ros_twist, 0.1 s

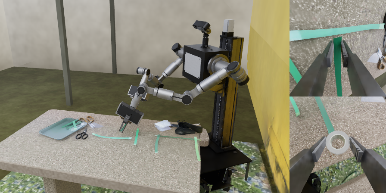R 489 -133 82, 51 35 -79, 57 -82 1, 41. L 637 101 51, 38 -20 -91, 73 -53 42, 13. Camera 1026 1618 851, -32 -88 -34, -94 34 0

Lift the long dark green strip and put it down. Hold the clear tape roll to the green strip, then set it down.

right_twist: {linear: {x: 0.000, y: 0.000, z: 0.000}, angular: {x: 0.00, y: 0.00, z: 0.00}}
right_gripper: {position: 0.035}
left_twist: {linear: {x: -0.005, y: 0.000, z: -0.006}, angular: {x: 0.00, y: 0.00, z: 0.00}}
left_gripper: {position: 0.006}
